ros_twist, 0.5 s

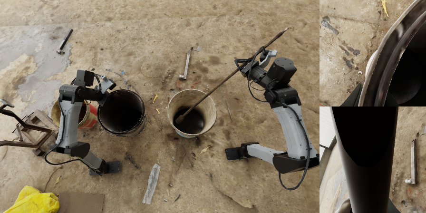R 396 -363 415, 88 38 -27, 0 -58 -81, 12. L 359 287 294, 24 -36 -90, -74 -67 7, 17. Camera 1 -3 1005, 35 4 -93, -10 -99 -8

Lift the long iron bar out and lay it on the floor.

right_twist: {linear: {x: 0.001, y: 0.000, z: -0.002}, angular: {x: 0.01, y: 0.01, z: 0.00}}
right_gripper: {position: 0.000}
left_twist: {linear: {x: 0.000, y: 0.000, z: 0.001}, angular: {x: 0.00, y: 0.00, z: 0.00}}
left_gripper: {position: 0.000}
